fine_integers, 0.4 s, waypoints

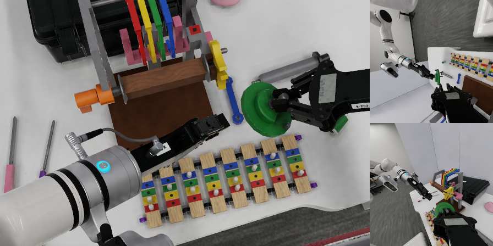R 307 -115 239, 31 81 -51, 86 -46 -20, 11. L 292 -16 248, 30 -82 -49, 0 51 -86, 21. Camera 110 69 822, 32 -9 -94, -27 -96 0
30713,-11543,23879,-20113,-10549,-9792,1085,29233,-1640,24797,-2252,24922,-14195,2113

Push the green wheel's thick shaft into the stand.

30732,-11514,23965,-20095,-10506,-9804,0,28827,-4003,24631,-1304,24957,-14478,2040
